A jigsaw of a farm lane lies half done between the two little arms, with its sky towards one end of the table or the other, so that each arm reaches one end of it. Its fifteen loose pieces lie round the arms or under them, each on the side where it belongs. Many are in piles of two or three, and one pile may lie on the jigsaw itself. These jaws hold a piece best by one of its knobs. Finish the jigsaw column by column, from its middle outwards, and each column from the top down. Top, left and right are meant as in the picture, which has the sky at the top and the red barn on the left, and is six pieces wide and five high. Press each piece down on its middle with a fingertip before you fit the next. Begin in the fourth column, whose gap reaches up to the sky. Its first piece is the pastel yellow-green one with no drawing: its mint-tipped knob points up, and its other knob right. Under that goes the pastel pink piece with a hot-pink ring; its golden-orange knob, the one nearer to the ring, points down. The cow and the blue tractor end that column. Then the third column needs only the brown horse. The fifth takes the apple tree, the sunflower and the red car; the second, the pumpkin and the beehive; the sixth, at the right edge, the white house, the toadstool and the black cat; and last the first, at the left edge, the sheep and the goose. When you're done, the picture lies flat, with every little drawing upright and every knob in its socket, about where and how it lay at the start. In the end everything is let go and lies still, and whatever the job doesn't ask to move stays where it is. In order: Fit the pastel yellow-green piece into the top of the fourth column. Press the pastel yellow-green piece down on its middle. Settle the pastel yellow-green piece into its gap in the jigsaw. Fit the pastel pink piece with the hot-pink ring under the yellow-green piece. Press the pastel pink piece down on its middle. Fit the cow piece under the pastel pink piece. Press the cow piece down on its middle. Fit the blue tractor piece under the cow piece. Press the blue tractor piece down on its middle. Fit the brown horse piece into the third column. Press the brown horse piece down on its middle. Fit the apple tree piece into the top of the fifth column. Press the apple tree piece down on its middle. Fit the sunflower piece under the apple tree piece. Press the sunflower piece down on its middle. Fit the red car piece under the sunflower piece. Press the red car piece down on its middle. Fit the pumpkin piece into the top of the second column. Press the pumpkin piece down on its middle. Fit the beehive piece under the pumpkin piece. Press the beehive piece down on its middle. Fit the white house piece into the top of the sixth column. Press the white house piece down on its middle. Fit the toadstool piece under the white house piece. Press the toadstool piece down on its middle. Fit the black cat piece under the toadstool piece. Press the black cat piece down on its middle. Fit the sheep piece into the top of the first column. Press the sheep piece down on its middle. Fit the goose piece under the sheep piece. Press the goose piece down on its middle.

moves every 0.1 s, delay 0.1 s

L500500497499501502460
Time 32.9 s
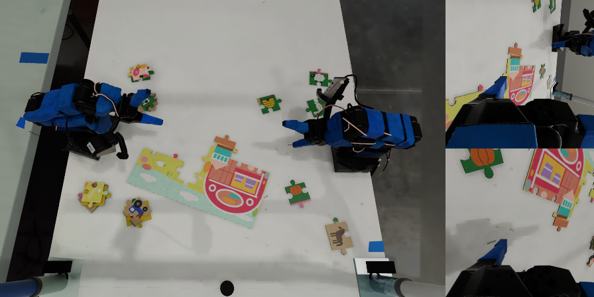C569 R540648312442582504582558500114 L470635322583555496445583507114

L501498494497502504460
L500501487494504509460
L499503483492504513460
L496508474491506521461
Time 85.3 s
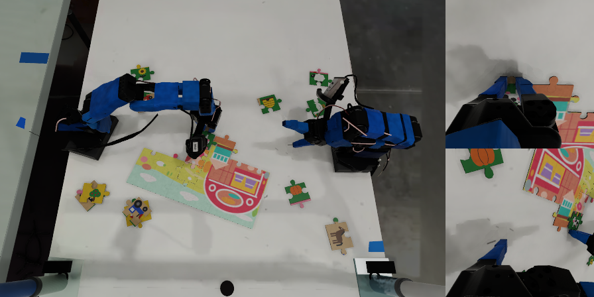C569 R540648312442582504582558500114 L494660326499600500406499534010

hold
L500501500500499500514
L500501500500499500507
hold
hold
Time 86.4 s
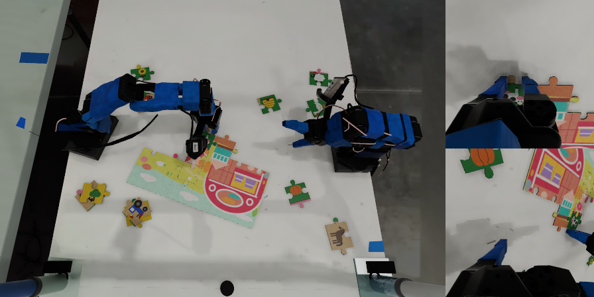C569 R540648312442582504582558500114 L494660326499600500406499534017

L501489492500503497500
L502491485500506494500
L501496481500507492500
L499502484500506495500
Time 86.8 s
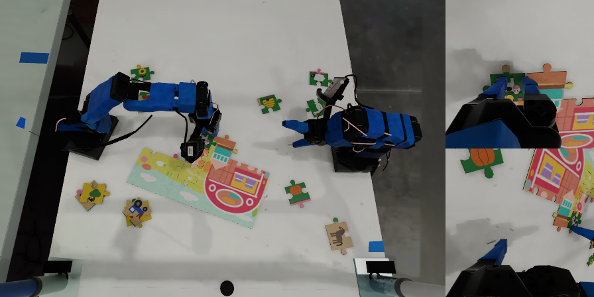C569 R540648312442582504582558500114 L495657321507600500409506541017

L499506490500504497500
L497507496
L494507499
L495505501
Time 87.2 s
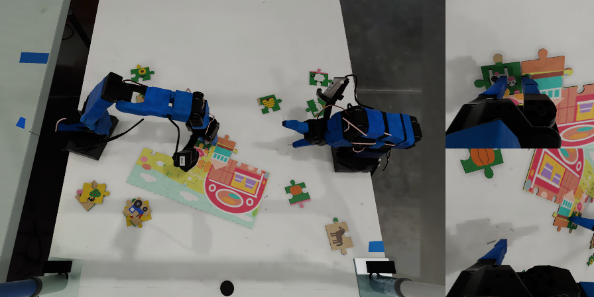C569 R540648312442582504582558500114 L495659318512599499411511544017

L494505501
L495505500
L496504500
L501493500
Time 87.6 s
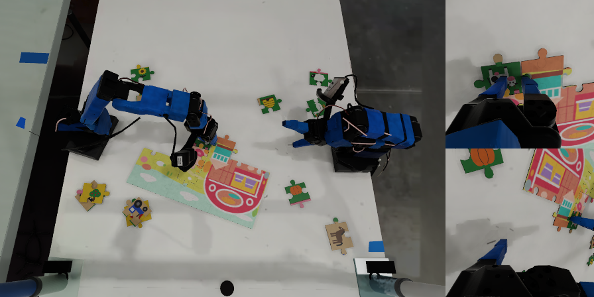C569 R540648312442582504582558500114 L495659318514599499411513544017

L506481500
L506485500
L504493500
hold
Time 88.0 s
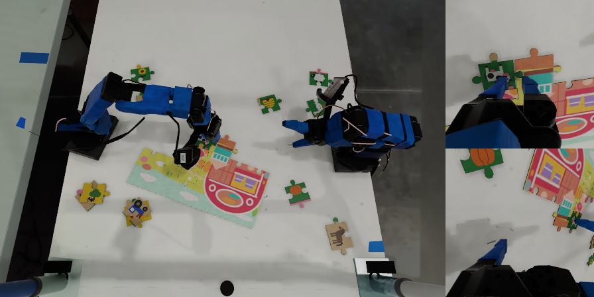C569 R540648312442582504582558500114 L496655318512599499411511544017

L498501501
L498501501
hold
hold
hold
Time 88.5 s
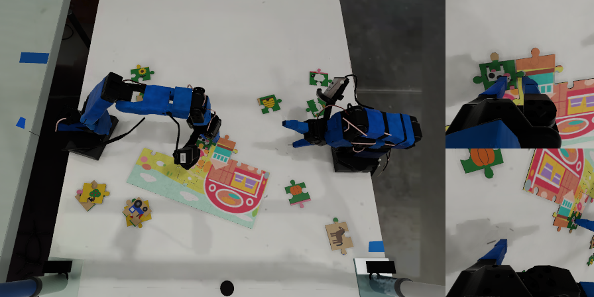C569 R540648312442582504582558500114 L496655318511599499411511544017

hold
L499494496500504500515
L498489491500508500515
L492492475501520500511
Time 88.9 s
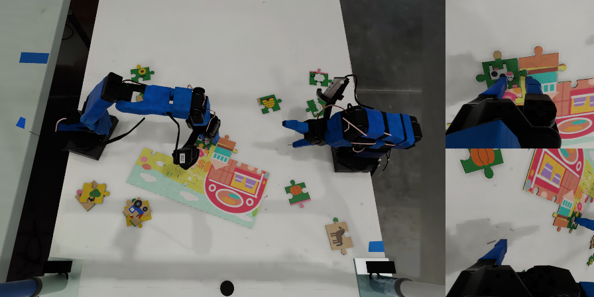C569 R540648312442582504582558500114 L494655317508600499412507548030

L485496463501529500500
L472499453502539501500
L465499450502545501500
L457498451502550501500
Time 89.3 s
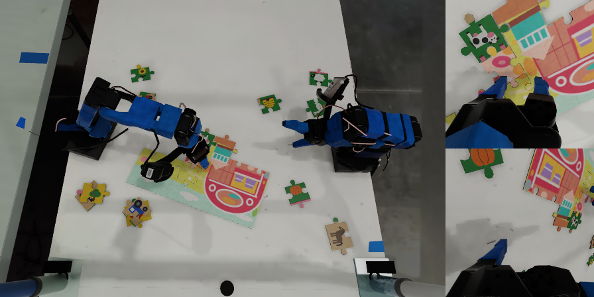C569 R540648312442582504582558500114 L484653298505600498450504586032

L452499457502551501500
L449499465502551501500
L448499471502551501500
L453499480502545501500
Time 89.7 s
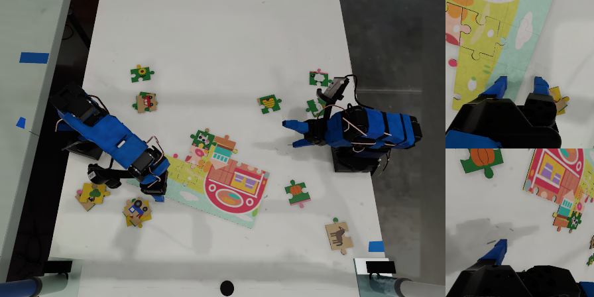C569 R540648312442582504582558500114 L463653283501600500523500597032

L457500487501540501500
L467504492500532500500
L475508494500524500500
L485512497500514500500
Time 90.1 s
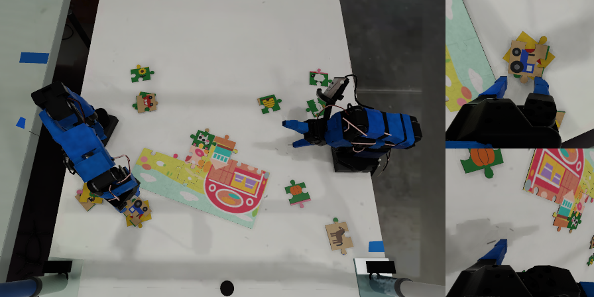C569 R540648312442582504582558500114 L448655279499600502565499576032

L491513498499507499500
L496508499
L498503500
hold
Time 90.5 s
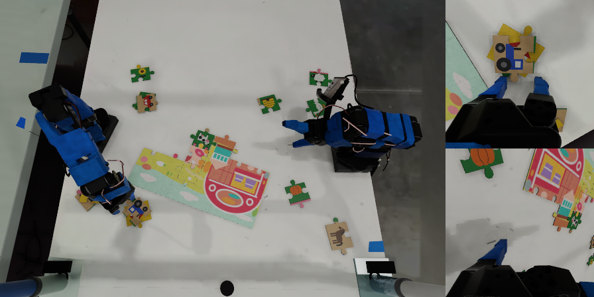C569 R540648312442582504582558500114 L446658278500600501569499572032

hold
L500503499500501500495
L499505499499502500495
L498507501500502500489
L499507501500501500489
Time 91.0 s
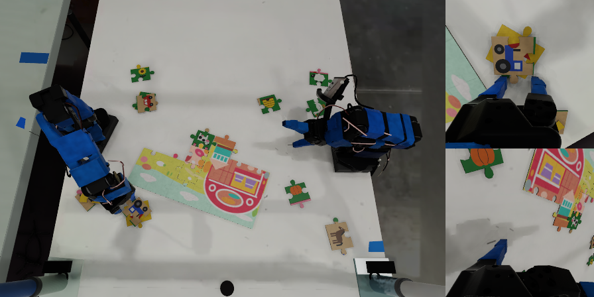C569 R540648312442582504582558500114 L446659278500600500570500571026

L500503500499500500489
L500500500499500500489
L500500501500500500490
L501500500500500500492
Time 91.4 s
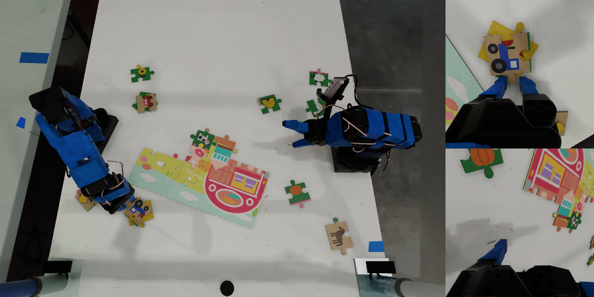C569 R540648312442582504582558500114 L445660278501600500571500570013

L501500500500500500494
L501500500500500500495
L501500500500500500495
L503491500500499500509
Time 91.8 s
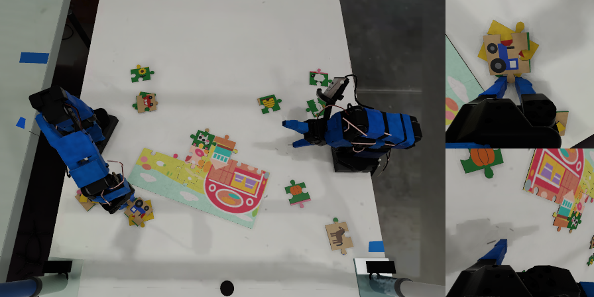C569 R540648312442582504582558500114 L445660278501600500571500570010

L504483500
L517480503499497499500
L530480506498494499500
L541489518499492499500
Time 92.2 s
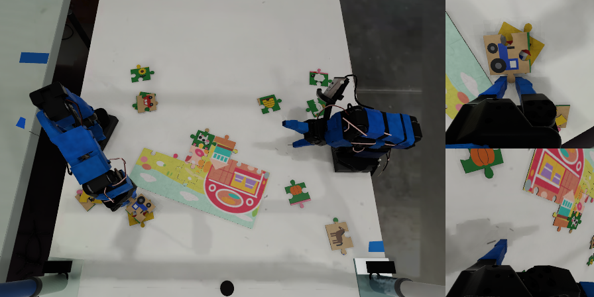C569 R540648312442582504582558500114 L451654280499600502569499573010

L548497526499491499500
L548501537500490500500
L546500541500490500500
L541499547500490500500
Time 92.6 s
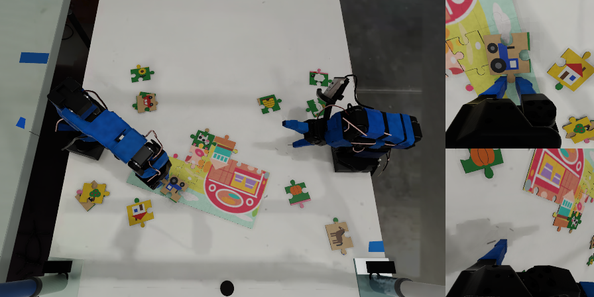C569 R540648312442582504582558500114 L471654293500600501559499581010

L537498550500491499500
L529499553500492500500
L523499554500493499500
L515499549500493500500
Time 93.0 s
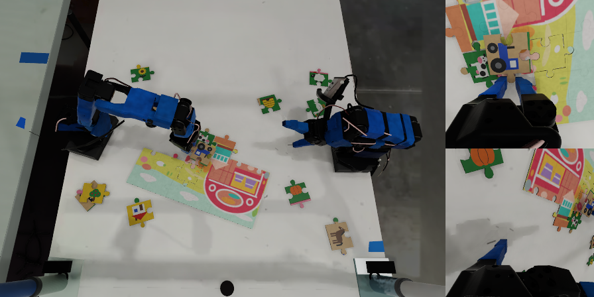C569 R540648312442582504582558500114 L483653312500600501551499586010

L511499544500494500500
L505506533500495500500
L500512526500494499500
L497513514500496500500
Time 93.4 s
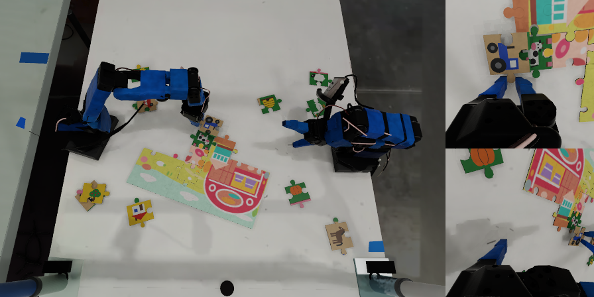C569 R540648312442582504582558500114 L487655329501600501544499590010

L496511508
L498506502
L499502502
hold
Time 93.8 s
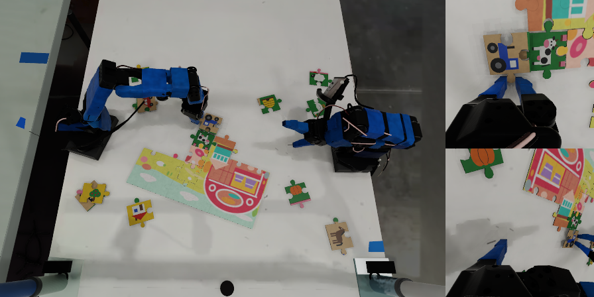C569 R540648312442582504582558500114 L486658331500600501542499591010

hold
L499500502
L498501503
L499503503
L500505501
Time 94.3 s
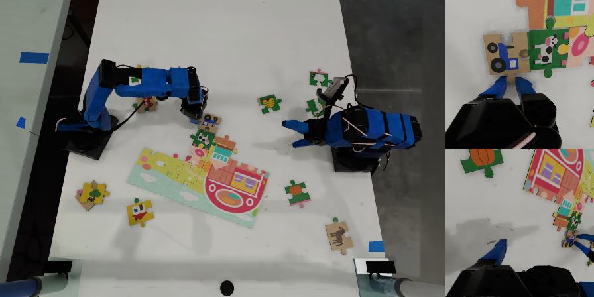C569 R540648312442582504582558500114 L485659331499600501542500591010

L499504500
L499502500
hold
hold
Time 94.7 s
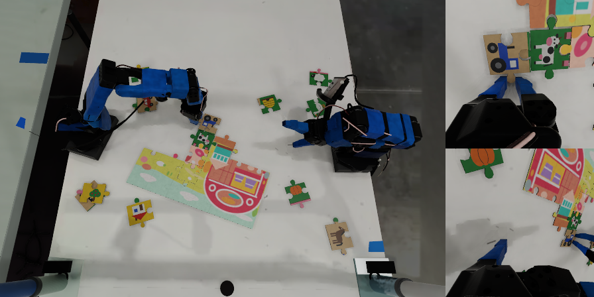C569 R540648312442582504582558500114 L485660331499600501542500591010

hold
L501500501500500499514
L500500500500500500507
hold
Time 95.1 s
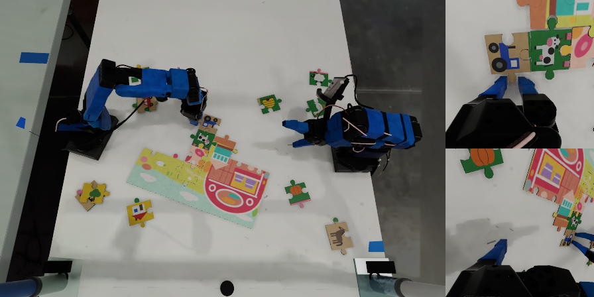C569 R540648312442582504582558500114 L486660332500600501542499591019

hold
hold
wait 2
L501497501500499500500
L501494503
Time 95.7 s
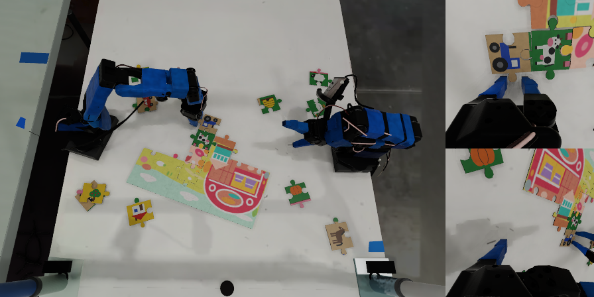C569 R540648312442582504582558500114 L485660332500600501542499591017

L504491499500493499500
L508487496501487497500
L514493494501474494500
L518499493500464492500
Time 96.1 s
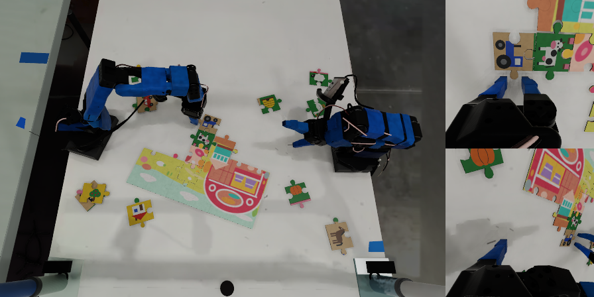C569 R540648312442582504582558500114 L487657332501600501520499598017

L520500491499461490500
L520500490497459490500
L516500491496465492500
L514500492496472493500
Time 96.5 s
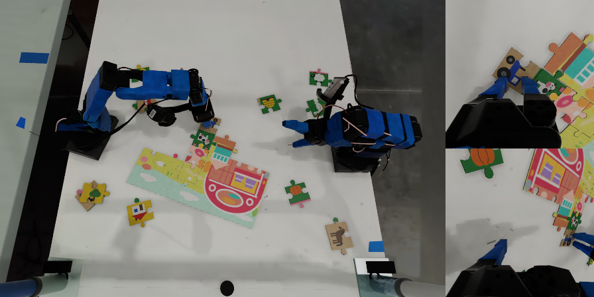C569 R540648312442582504582558500114 L494657329513599502463503593017

L510503494497481495500
L505507494498488496500
L500509496499494498500
L494510496
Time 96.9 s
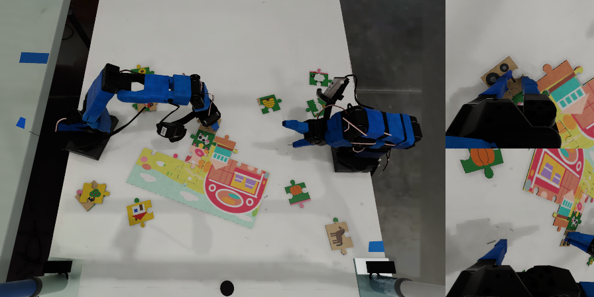C569 R540648312442582504582558500114 L497659328519598502445509583017

L495508497
L495508497
L495506497
L495506497
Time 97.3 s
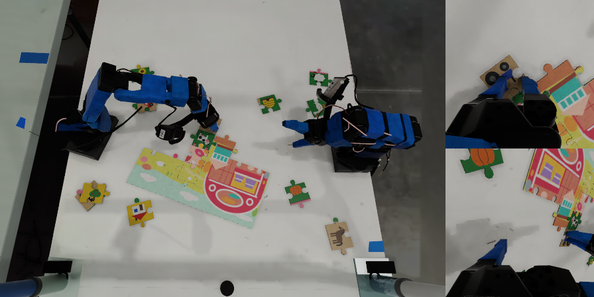C569 R540648312442582504582558500114 L497659328523597502445511583017

L501495497
L506483498
L506487498
L506493498
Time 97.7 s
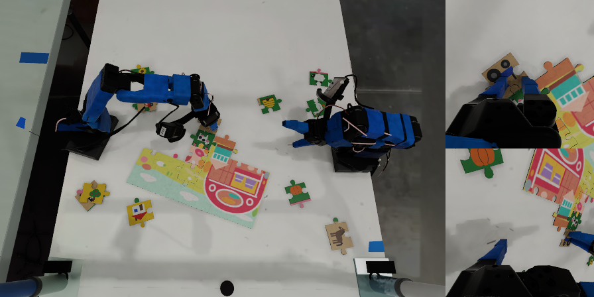C569 R540648312442582504582558500114 L498656328520598502445510583017

L501500498
L500500498
L500500498
L500500498
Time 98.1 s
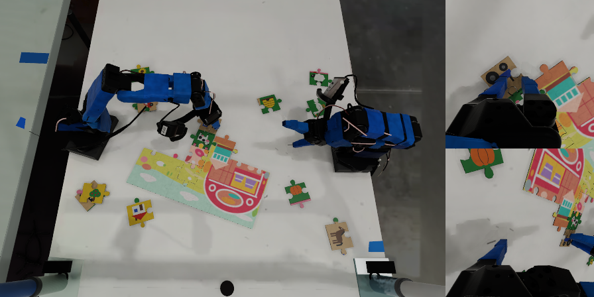C569 R540648312442582504582558500114 L498656328519598502445509583017

L500499498
L500500498
hold
hold
hold
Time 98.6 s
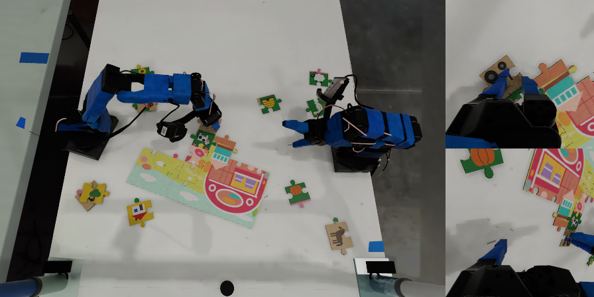C569 R540648312442582504582558500114 L498656327519598502445509583017

hold
R499500498499499499460 L500494500
R498499495499498498460 L501488500
R498499490497497495460 L496485500499496499500
R498499488495498493460 L491485498498491499500
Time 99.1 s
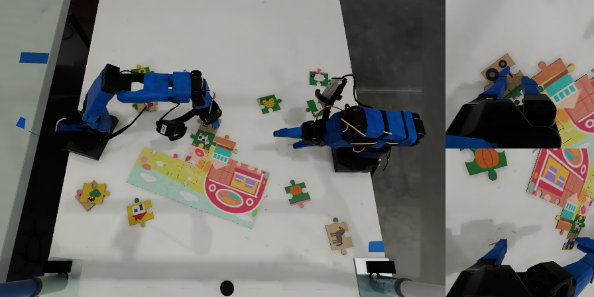C569 R540649311447585501585553502073 L497653327518598502442509581017

R499502480494496488460 L485489498497487499500
R499503473494495484472 L483492499497484499500
R503505465495495480488 L478496499496480500500
R506507459498496479500 L474499498495477499500
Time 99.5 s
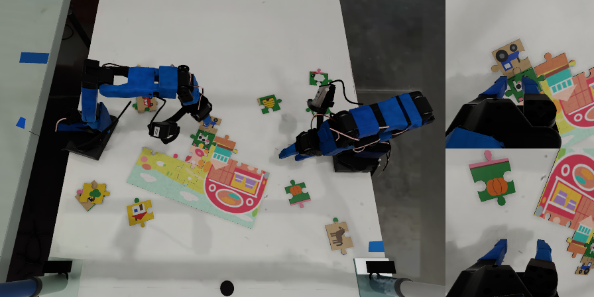C569 R541651302466594492594535503035 L491649327518598501427512567017

R516507452502495479500 L469500498495474499500
R525506447506495481500 L466501497494471500500
R532503452507496486500 L465501497494470500500
R536500458507497492500 L464500497494470499500
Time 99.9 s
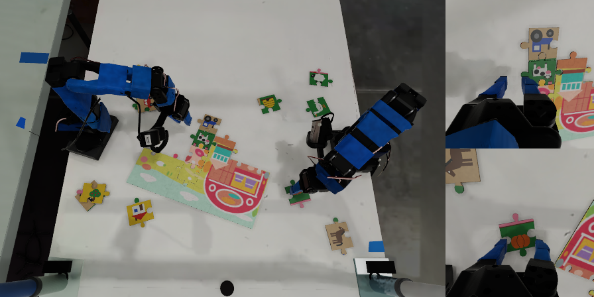C569 R549653279495600495599505510034 L476649326518598501405517525017

R533500470505498496500 L466501497494473499500
R528500478503498498500 L469502497495476499500
R519504487 L474502498496480500500
R511506491 L479501499497484500500
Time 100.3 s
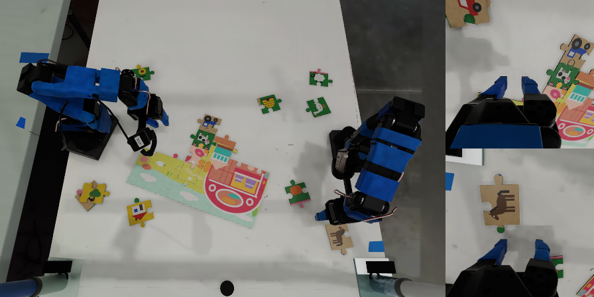C569 R561654270500600501599500512034 L464649326520598500403519487017

R508508497500498500500 L485500499498489500500
R508509501499497500500 L488500499498491500500
R506510504 L492501499499494500500
R504510503500499500500 L495501499499497500500
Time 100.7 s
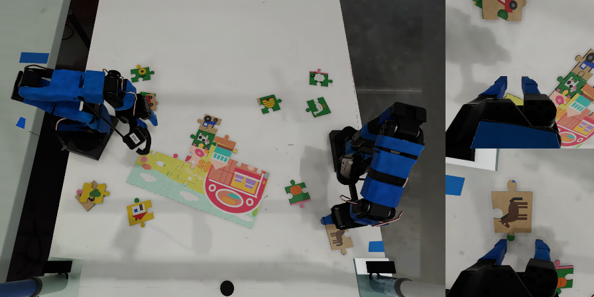C569 R563657269500600501599500515034 L459649325520598500406519473017

R502506501 L497500500
R502503500
hold
hold
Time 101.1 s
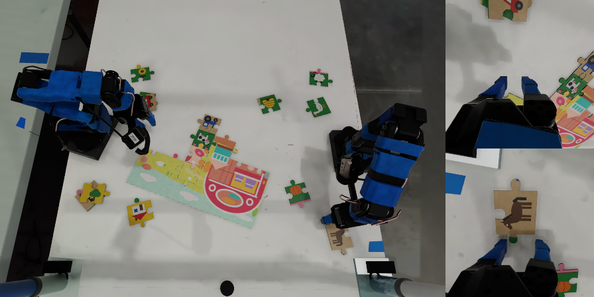C569 R564659270500600501599500516034 L458649325519598500406519472017

hold
hold
hold
hold
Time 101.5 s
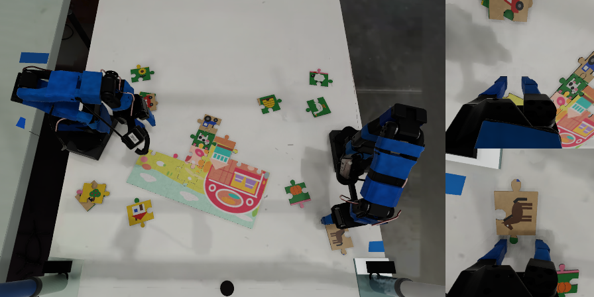C569 R564659269500600501599500516034 L458649325520598500406519472017

R500502500500501500495
R500505500500501500495
R500507501500500500489
R500506501500500500489
R501504503501500500489
